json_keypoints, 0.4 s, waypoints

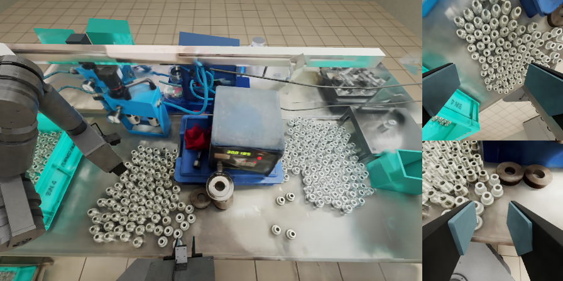R 378 107 71, 48 49 -73, 73 -69 2, 36. L 388 400 192, 0 -3 -100, -1 -100 3, 82. Camera 416 55 642, 40 35 -85, 67 -74 1
{"right": {"points": [320.3, 48.5, 158.4, 357.2, 126.3, 70.3, 398.4, 87.6, 71.4]}, "left": {"points": [388.4, 404.0, 312.0, 387.5, 349.5, 193.6, 388.2, 451.5, 190.5]}}

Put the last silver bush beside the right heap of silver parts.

{"right": {"points": [286.6, 63.9, 158.1, 319.1, 145.2, 71.4, 362.5, 108.4, 71.8]}, "left": {"points": [388.1, 404.2, 312.0, 387.4, 349.6, 193.6, 388.1, 451.5, 190.5]}}
